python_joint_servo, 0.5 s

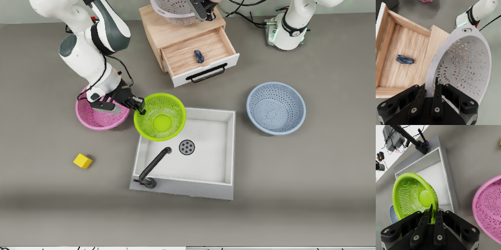R joints 40 2 -8 -134 32 155 27, 491 -185 221, 19 39 -90, -30 -85 -43, 11. L joints -51 -19 -19 -141 -39 127 5, 80 46 297, -33 -30 -89, -70 -56 45, 15. Camera 843 23 1026, -34 -3 -94, 1 100 -4
right.servo_j([0.702, 0.036, -0.143, -2.333, 0.556, 2.701, 0.466])
right.gripper.move(0.011)
left.servo_j([-0.883, -0.323, -0.325, -2.457, -0.680, 2.213, 0.085])
left.gripper.move(0.015)

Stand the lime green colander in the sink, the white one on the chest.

right.servo_j([0.683, 0.331, -0.106, -2.056, 0.651, 2.721, 0.438])
right.gripper.move(0.000)
left.servo_j([-0.891, -0.220, -0.341, -2.448, -0.715, 2.269, 0.143])
left.gripper.move(0.000)
